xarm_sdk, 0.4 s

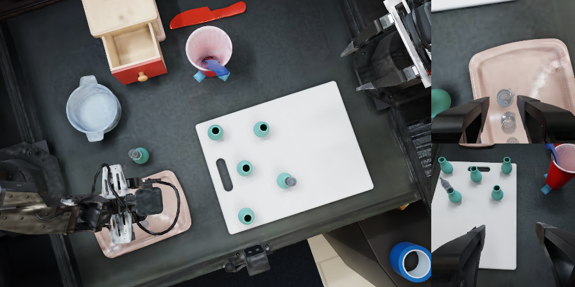R -15 -263 219, -5 76 -65, 100 7 0, 61. L -108 194 46, -6 -36 -93, -99 16 0, 35. Camera -106 25 753, 8 -3 -100, -32 -95 0
right.set_servo_cartesian([-15.2, -262.9, 219.4, 179.6, -49.4, 94.5])
right.set_gripper_position(850)
left.set_servo_cartesian([-108.1, 194.3, 45.5, -180.0, -21.5, -99.3])
left.set_gripper_position(480)

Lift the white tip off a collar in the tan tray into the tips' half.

left.set_servo_cartesian([-109.0, 192.5, 47.6, -180.1, -22.2, -99.5])
left.set_gripper_position(452)
